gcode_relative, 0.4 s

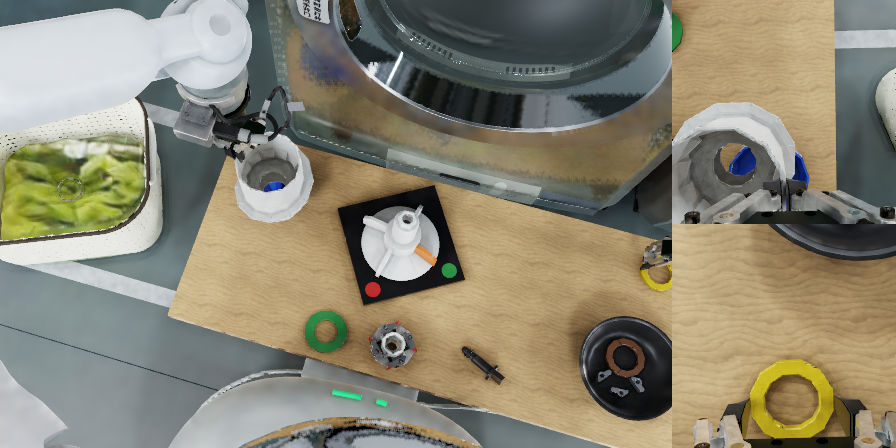R 539 -440 135, 0 0 -100, -3 100 0, 62. L 457 260 373, 0 1 -100, 3 100 1, 3. Camera 105 22 1264, 31 8 -95, 26 -97 0

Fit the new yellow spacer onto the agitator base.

T1 G91 G1 X0.0 Y0.0 Z0.0 A0.0 B0.0 C0.0 S52.6
T2 G91 G1 X0.0 Y0.0 Z0.0 A0.0 B0.0 C0.0 S0.0
